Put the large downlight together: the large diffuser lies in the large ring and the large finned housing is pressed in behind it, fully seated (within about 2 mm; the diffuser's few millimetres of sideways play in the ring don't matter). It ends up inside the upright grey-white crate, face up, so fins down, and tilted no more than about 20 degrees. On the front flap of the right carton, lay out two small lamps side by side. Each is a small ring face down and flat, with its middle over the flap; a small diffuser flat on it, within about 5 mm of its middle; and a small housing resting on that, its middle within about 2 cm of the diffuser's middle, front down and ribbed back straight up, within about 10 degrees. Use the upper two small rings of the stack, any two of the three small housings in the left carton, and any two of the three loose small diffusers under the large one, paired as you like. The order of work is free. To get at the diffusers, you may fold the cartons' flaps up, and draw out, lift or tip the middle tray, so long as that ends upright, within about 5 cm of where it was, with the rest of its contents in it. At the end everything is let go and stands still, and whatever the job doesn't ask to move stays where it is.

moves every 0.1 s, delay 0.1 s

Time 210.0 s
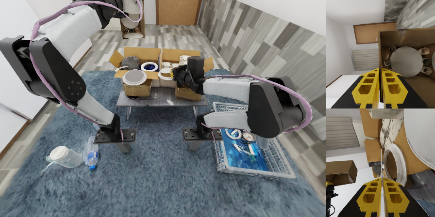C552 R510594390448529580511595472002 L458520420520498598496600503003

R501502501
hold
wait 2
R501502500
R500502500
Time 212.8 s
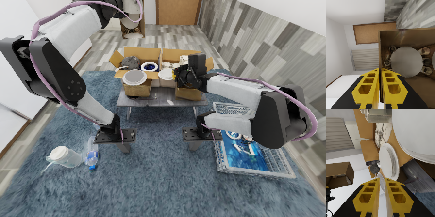C552 R512593385451539578514592463009 L458520420520499598496600501003

R509482485498498495495 L503500501484496492498
R509487491498497492495 L503507502480495491498
R511496494497494485500 L502515503477494491498
R514499494497491480500 L502521503475494491498
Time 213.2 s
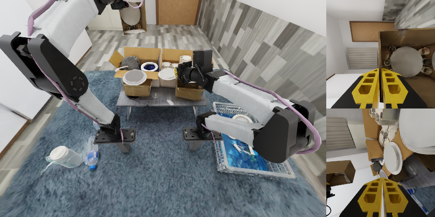C552 R515586382452539578517592465000 L459514419518506598504600493003

R515498493497488476500 L501524503474494491498
R515497492497486474500 L501524502474494491498
R515498490497485473500 L501525498474493491498
R515499488496485472500 L502528494474493491498
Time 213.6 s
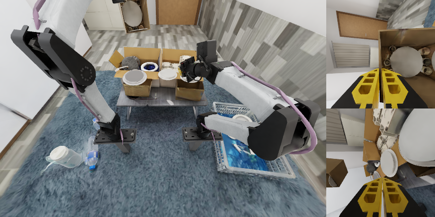C552 R520584382456549575538586466000 L460512420515521597513597477003

R516500487496485472500 L501536483474491490498
R517499487496485472500 L499544474474490489498
R518500488496486472500 L498551465474488489498
R519498488497486473500 L496549459477486489498
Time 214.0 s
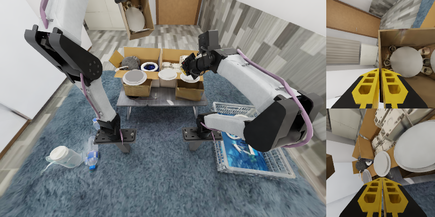C552 R524584380462562568563572470000 L462517417512536592524589462003

R516500490497490479500 L494536464483488491498
R517500491497491479500 L492531462485487491498
R518499491497490477500 L491530463485486490498
R516497493498492481500 L492531470486487493498
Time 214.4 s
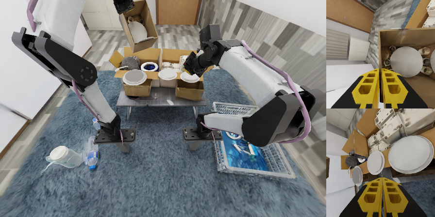C552 R528583378468570564579557477000 L462525406508548587536580453003

R517496493498492480500 L494536467484488493498
R519496492498492478500 L494538465483486492498
R516496493498493482500 L493535470484488494498
R517495493498492480500 L493535465484487493498
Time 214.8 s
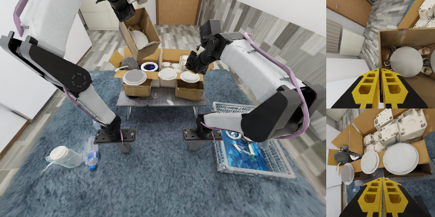C552 R532582378477575562589542483000 L462531397505556583547572449003

R518496492497491478500 L491537462483486492498
R516496493497492482500 L491534467485487494498
R516496493498493482500 L493537465484487494498
R515496492497493482500 L495540465484486493498
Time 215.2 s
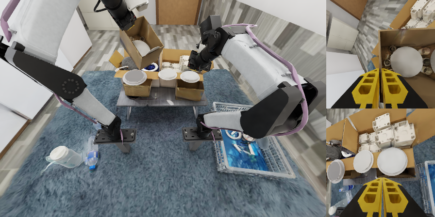C552 R536581377486578561596526490000 L462537388504563578558562447003

R513495493498494484500 L496540468484487494498
R511495494498494486500 L498544469484488493498
R510497493498495488500 L499545470485487492498
R510496494497495489500 L502549469485487492498
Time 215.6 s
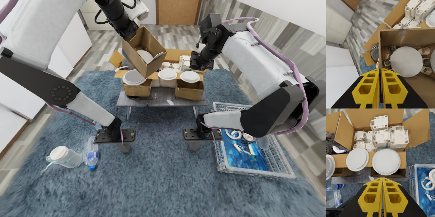C552 R539580376493580560599512495000 L464546380504570571568551446003

R508495494498496491500 L504548470485487491498
R507495495498497492500 L505548471486486490498
R506497495498497493500 L506548472486486489498
R505497495498498495500 L503536479489489492498
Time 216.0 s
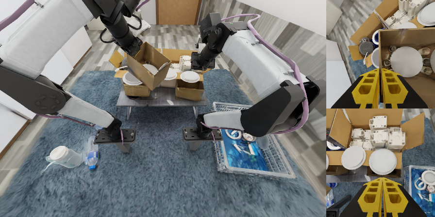C552 R541580376498580560600505498000 L467559371506577564576537447003

R504496496498499497500 L504535479489489492498
R503496496498499498500 L506537478489489491498
R502496496 L508545473488489490498
R502497496 L504537477489490493498
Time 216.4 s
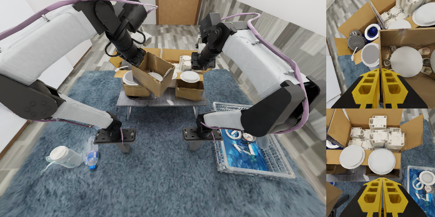C552 R542580376499580560600502499000 L471568366511580559584525451003

R502497496 L503536480489490493498
R502497496 L505538481489489493498
R502497496 L505544479489490493498
R502497496 L505549481489492496498
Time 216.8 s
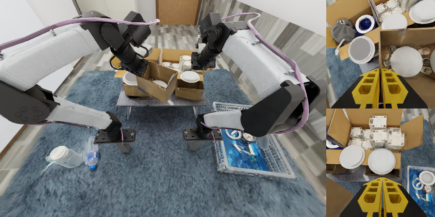C552 R542580376499580560600502499000 L474578360515582555589514456003

R502497496 L503551487491493497498
R502498497 L501541492493494499498
R502499498 L501539495495495500498
R502501498 L501536497496497500498
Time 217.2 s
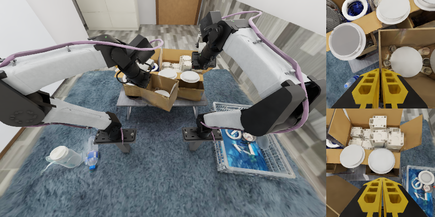C552 R542579375499581559600502500000 L476591357516584551591507459003

R501500499 L500535498496497501498
L497533498496498502498
L497528499496498502498
L496526498496498503498
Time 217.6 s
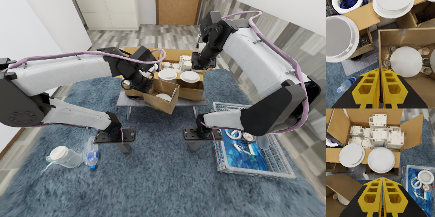C552 R542579375499581558600501500000 L478599358518584551591505459003

L494520497496498504498
L493519497495498504498
L491520497495498505498
L490523496494498506498
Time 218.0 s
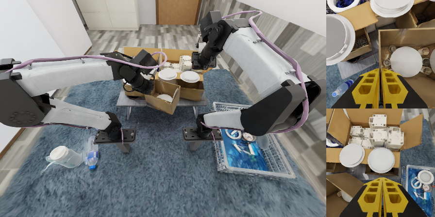C552 R542579375499581558600501500000 L480601359520583552591503460003

L489522495494499506498
L490522495494499506498
L490522495494499506498
L490521495494499506498
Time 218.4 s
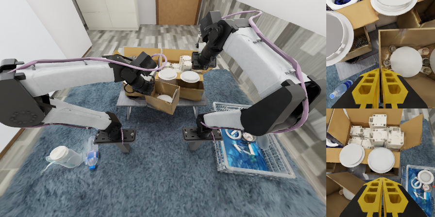C552 R542579375499581558600501500000 L479604360520583553592503460003

L490521494494499507498
L490519494494499507498
L490517493494500507498
L489516493494500507498
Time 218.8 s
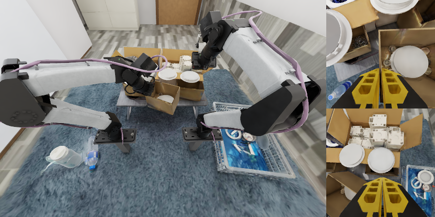C552 R542579375499581558600501500000 L480605360520583553592503460003

L489516492494499507498
L488516492494499507498
L488516492494499507498
L488516492494499507498
L488516492494499507498
L488516492494499507498
L488516492494499507498
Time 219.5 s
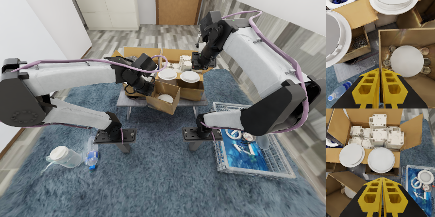C552 R542579375499581558600501500000 L480605361521582553592503460003

L489515492494499507498
L490511493495499506498
L493507495497499504498
L495503497
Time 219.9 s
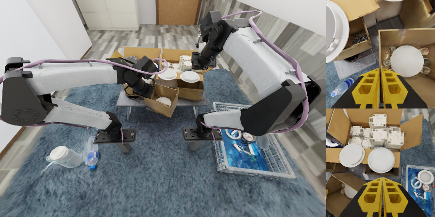C552 R542579375499581558600501500000 L478608359517585550591505460003

L496503497
L496503497
L496503497
L496503498
L496503498
L496502498
L497502498
L497502498
L497502498
L497502498
L497502498
L497503501
L497503504
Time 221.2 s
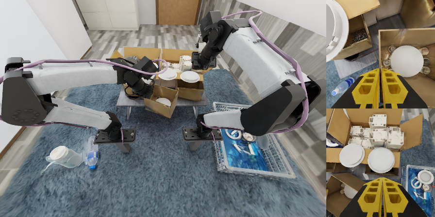C552 R542579375499581558600501500000 L478609359516586549591506460003

L498504507
L499504509
L501503510
L503502509
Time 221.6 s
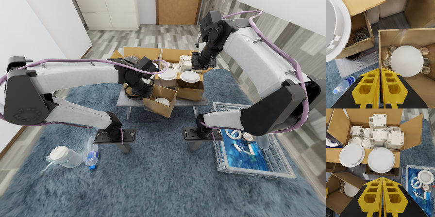C552 R542579375499581558600501500000 L476610360513587548592507462003

L504501510501503498498
L505502510500503498498
L504502510500503498498
L505501509
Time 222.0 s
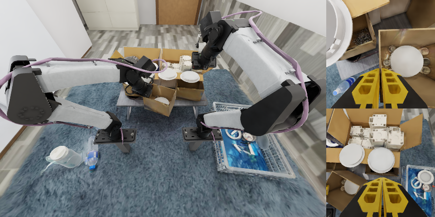C552 R542579375499581558600501500000 L475611363513587548593507463003

L503500507501503499498
L500500506
L499500505
L497500504501501499498
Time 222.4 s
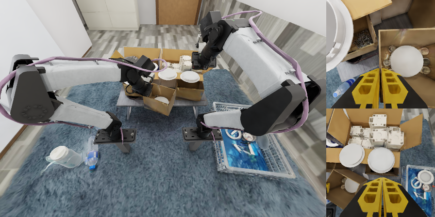C552 R542579375499581558600501500000 L475612365513587548592507462003

L496498503
L495498502
L496497502501499499498
L497497502501496499498
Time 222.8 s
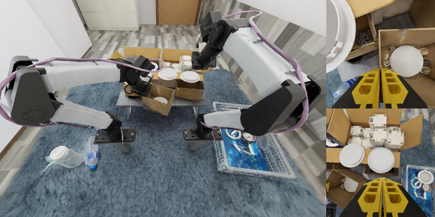C552 R542579375499581558600501500000 L473613365513587548592507462003

L501497501501492500498
L503498501501488500498
L504497502502485501498
L505495502502484500498
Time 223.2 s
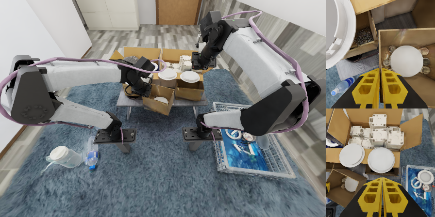C552 R542579375499581558600501500000 L474614364511587548594506467003

L506491506503484499498
L506491508503485499498
L504491511503489499498
L503491512503493499498
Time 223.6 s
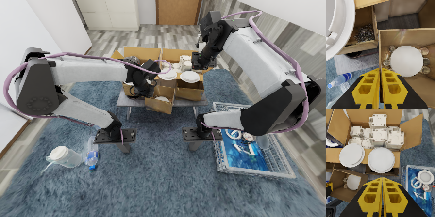C552 R542579375499581558600501500000 L476615365504587549598507479003

L502491512503496500498
L503492513503498500498
L504492515503498500498
L503492515503498499498
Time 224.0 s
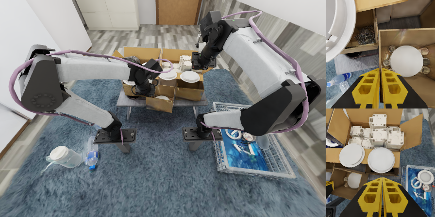C552 R542579375499581558600501500000 L476615366502587549598507483003

L504493515
L504493515
L505493515
L505495514
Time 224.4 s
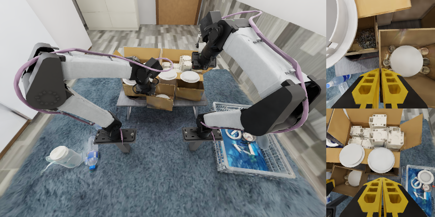C552 R542579375499581558600501500000 L477615369502587549599507484003

L505497513
L504498511
L504499510
L504500508
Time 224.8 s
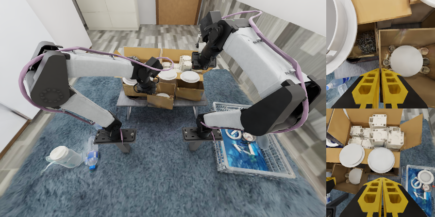C552 R542579375499581558600501500000 L477615371502586550599507485003

L504500507
L504500506
L503500506
L503500506
L503500506
L503500506
L503500505
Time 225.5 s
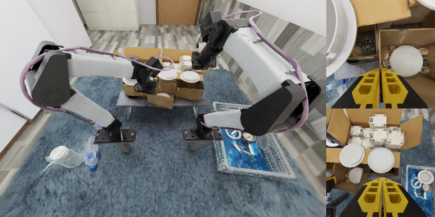C552 R542579375499581558600501500000 L478615372502586551599507485003

L503500504
L502500502
L502500502
L502500501
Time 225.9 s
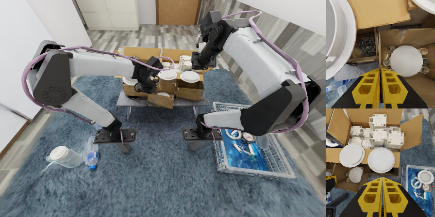C552 R542579375499581558600501500000 L478615373502586551599507484004

L502500501
hold
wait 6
L501500500500501500520
L501500500500501500520
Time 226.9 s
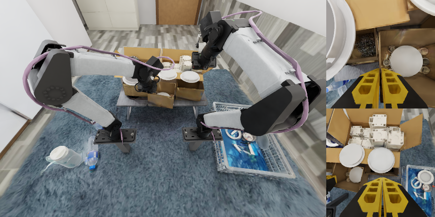C552 R542579375499581558600501500000 L478615373502586551598507484005

L499500500499500500515
L495500497
L494501496498500503500
L494501495498500504500
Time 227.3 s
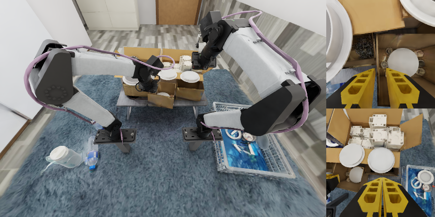C552 R542579375499581558600501500000 L480615374505585552599504484022

L494501495498500504500
L493502495498500504500
L493498494498500504500
L493494493498500504500
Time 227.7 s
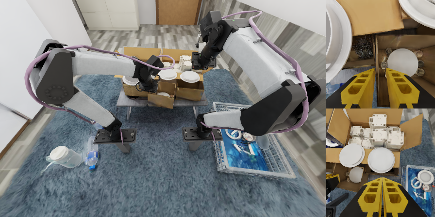C552 R542579375499581558600501500000 L480615375505585552599504484022

R494504496 L492484491498500504500
R488508493502501500500 L491477489498500504500
R478515486503501500500 L487473488498500505500
R473522482503503500500 L483472487498500505500
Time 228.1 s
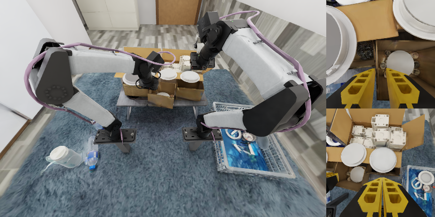C552 R539579373498581559600501502000 L481610375506585553599503484022

R474523482504506500500 L480474486497500505500
R475523485505509500500 L475474487496500506500
R477522486506510500500 L469473488496500506500
R476522486507511501500 L466471489496501507500
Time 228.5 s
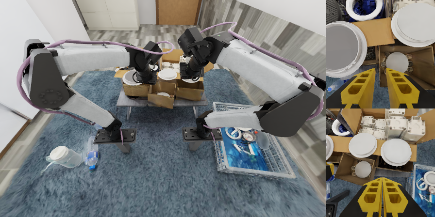C552 R527586366496580560600500507000 L479600375506584554599502485022

R487516492506511501500 L472481487496502507500
R486517492506511501500 L473481487496503507500
R484518490506511501500 L472482487495503507500
R476523485507509500500 L468476488495502506500
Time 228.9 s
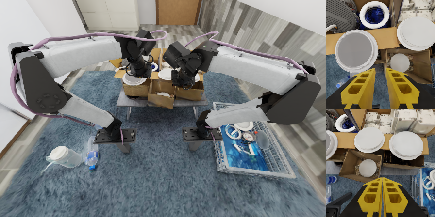C552 R519591361498577564600501503000 L473591376505584554599503486022

R485519490505508499500 L475480487496503505500
R487520492506509500500 L479486485496503505500
R486520491508509501500 L483493484495504506500
R480526487508507499500 L483494486495503505500
